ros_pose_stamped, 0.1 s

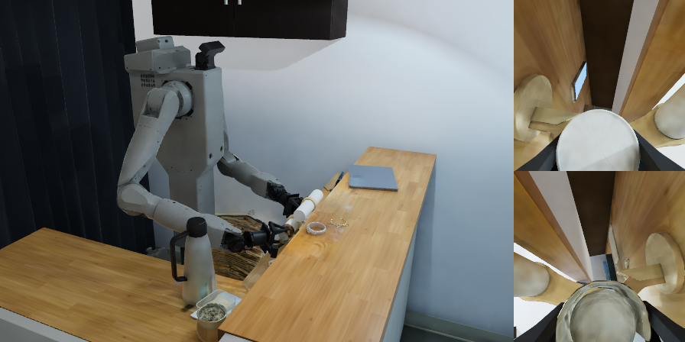R 579 -324 116, 70 71 -12, -19 2 -98, 59. L 592 -110 116, 76 -64 -13, 16 -1 99, 50. Base. Head 0 40. Camera 1034 -1834 960, -33 88 -34, 94 35 0
right_pose: {position: {x: 0.5787, y: -0.3244, z: 0.1162}, orientation: {x: -0.670, y: 0.333, z: -0.206, w: 0.631}}
right_gripper: {position: 0.0589}
left_pose: {position: {x: 0.5923, y: -0.1102, z: 0.1160}, orientation: {x: 0.666, y: 0.350, z: 0.251, w: 0.609}}
left_gripper: {position: 0.0495}
base: {forward: 0.0000, left: 0.0000, turn_left: 0.000}
head: {pan: 0.000, tilt: 0.697}

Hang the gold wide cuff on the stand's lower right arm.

right_pose: {position: {x: 0.5772, y: -0.3142, z: 0.1153}, orientation: {x: -0.671, y: 0.331, z: -0.202, w: 0.632}}
right_gripper: {position: 0.0523}
left_pose: {position: {x: 0.5924, y: -0.1101, z: 0.1160}, orientation: {x: 0.667, y: 0.350, z: 0.250, w: 0.609}}
left_gripper: {position: 0.0453}
base: {forward: -0.0001, left: -0.0001, turn_left: 0.000}
